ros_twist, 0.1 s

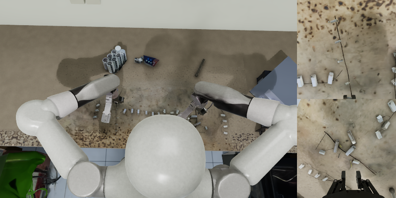R 360 -219 118, 5 -12 -99, 77 64 -4, 23. L 422 211 46, 3 -3 -100, 13 99 -3, 10. Camera -10 37 1220, 36 0 -93, 2 -100 1

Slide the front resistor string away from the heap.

right_twist: {linear: {x: 0.000, y: 0.000, z: 0.000}, angular: {x: 0.00, y: 0.00, z: 0.00}}
right_gripper: {position: 0.024}
left_twist: {linear: {x: 0.011, y: 0.120, z: -0.058}, angular: {x: -0.02, y: -0.04, z: 0.16}}
left_gripper: {position: 0.000}
